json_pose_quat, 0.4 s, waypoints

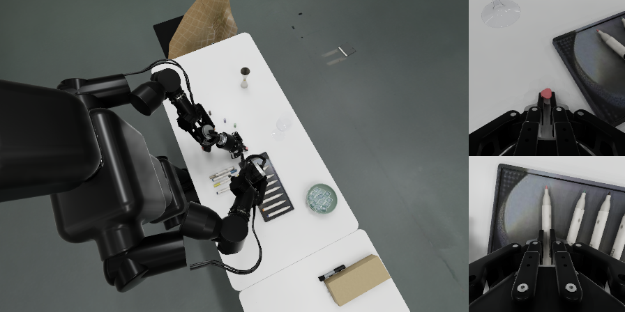R 444 -113 25, 24 12 -96, 19 -98 -7, 11. L 442 23 16, 60 -29 -74, -43 -90 -1, 10. Camera 266 -243 1012, 11 25 -96, 91 -41 0
{"right": {"position": [0.444, -0.113, 0.025], "rotation": [0.047, -0.987, -0.090, -0.127], "gripper": 0.011}, "left": {"position": [0.442, 0.023, 0.016], "rotation": [0.077, 0.910, -0.209, 0.349], "gripper": 0.010}}

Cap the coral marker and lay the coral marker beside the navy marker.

{"right": {"position": [0.440, -0.113, 0.057], "rotation": [0.053, -0.979, -0.135, -0.145], "gripper": 0.005}, "left": {"position": [0.436, 0.021, 0.051], "rotation": [0.101, 0.910, -0.184, 0.358], "gripper": 0.004}}
